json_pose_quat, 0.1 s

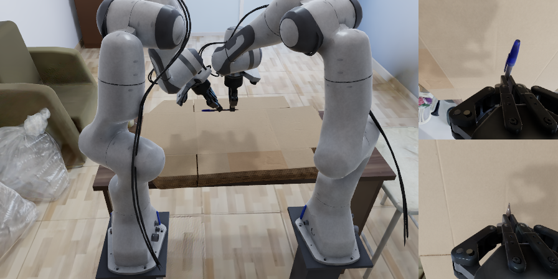R 516 -51 155, 1 0 -100, -100 0 -1, 8. L 516 4 157, 1 -57 -82, 100 0 1, 7. Camera -691 105 895, 80 -4 -60, -5 -100 0
{"right": {"position": [0.516, -0.051, 0.155], "rotation": [0.001, -0.705, 0.709, -0.004], "gripper": 0.008}, "left": {"position": [0.516, 0.004, 0.157], "rotation": [0.216, 0.674, 0.674, -0.210], "gripper": 0.007}}

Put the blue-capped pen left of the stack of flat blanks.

{"right": {"position": [0.514, -0.051, 0.154], "rotation": [-0.002, -0.705, 0.709, -0.001], "gripper": 0.045}, "left": {"position": [0.514, 0.004, 0.154], "rotation": [0.214, 0.673, 0.676, -0.211], "gripper": 0.000}}
